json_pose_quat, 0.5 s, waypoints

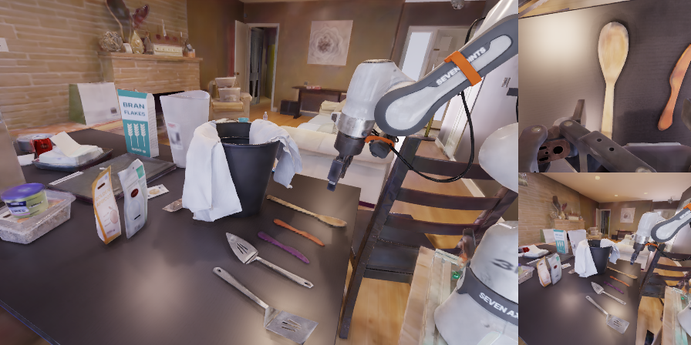R 371 -181 153, 13 -7 -99, -8 99 -8, 89. Camera 159 507 480, 54 -74 -41, -79 -60 5
{"arm": {"position": [0.371, -0.181, 0.153], "rotation": [0.064, -0.043, 0.996, -0.038], "gripper": 0.089}}

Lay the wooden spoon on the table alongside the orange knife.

{"arm": {"position": [0.376, -0.181, 0.156], "rotation": [0.066, -0.037, 0.996, -0.037]}}
